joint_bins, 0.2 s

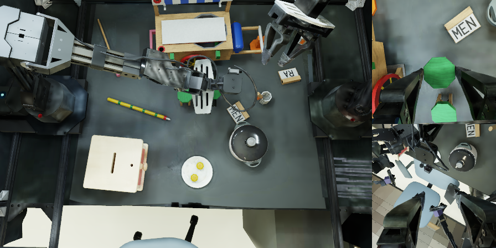R joints -30 -18 12 37 88 46, 19 -157 324, -47 39 -79, 14 -85 -50, 46. L joints -2 21 7 20 37 -14, 33 -46 88, 18 -44 -88, -98 -2 -20, 47. Camera -239 26 818, 22 1 -97, 2 -100 -1

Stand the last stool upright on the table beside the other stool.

128 128 128 128 128 128 197 140 127 136 87 112 155 157
